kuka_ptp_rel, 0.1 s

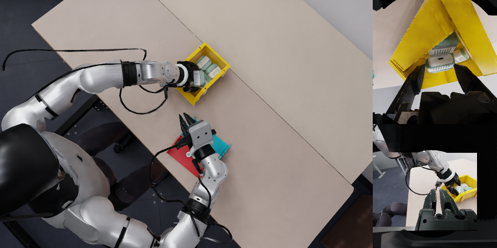R joints -54 -71 53 7 77 0 54, 309 -77 165, 21 94 -26, 96 -25 -12, 8. L joints -95 17 -98 58 88 -35 7, 440 10 47, 55 -24 -80, 62 76 20, 58. Camera 232 -182 838, 10 13 -99, 75 -66 -1

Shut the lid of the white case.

R: GRIP(6.7)
L: PTP_REL {A1 -0.20, A2 0.25, A3 0.17, A4 -0.46, A5 -0.16, A6 -0.26, A7 -0.19}
L: GRIP(57.2)
